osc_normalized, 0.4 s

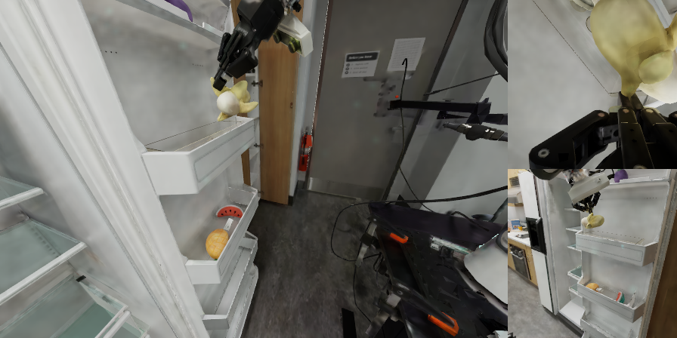R 631 37 532, 62 18 -76, -68 59 -43, 4. Camera 412 369 521, 35 -82 -45, -92 -38 -3

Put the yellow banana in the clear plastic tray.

[0.292, 0.123, -0.071, -0.126, -0.178, 0.191, 0.99]
